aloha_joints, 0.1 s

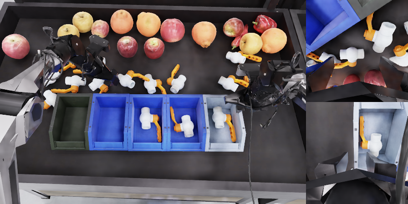R joints 2 109 -67 0 49 2, 362 -283 133, 9 -2 -100, 0 100 -2, 37. L joints -10 137 -103 -20 50 37, 500 156 100, 20 -31 -93, 59 80 -14, 85. Camera -3 1 845, 48 0 -88, 0 -100 1
[-0.168, 2.383, -1.801, -0.356, 0.873, 0.652, 0.99, 0.038, 1.903, -1.177, -0.001, 0.847, 0.039, 0.43]

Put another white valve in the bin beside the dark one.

[-0.169, 2.378, -1.806, -0.360, 0.880, 0.650, 1.00, 0.033, 1.930, -1.165, 0.003, 0.861, 0.031, 0.42]
